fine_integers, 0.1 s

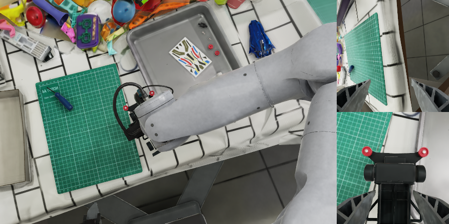R 320 -41 77, 25 5 -97, 24 -97 1, 52. L 145 149 43, 73 -13 -67, -66 12 -74, 58. Camera 95 -18 1105, 22 -7 -97, -29 -96 0
31981,-4145,7745,-30685,-3763,-3995,5176,14477,14923,4306,-15862,18984,-8447,5766

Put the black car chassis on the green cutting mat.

31966,-150,7641,-30639,-3841,-3984,1039,14476,14919,4291,-15849,18981,-8454,5800
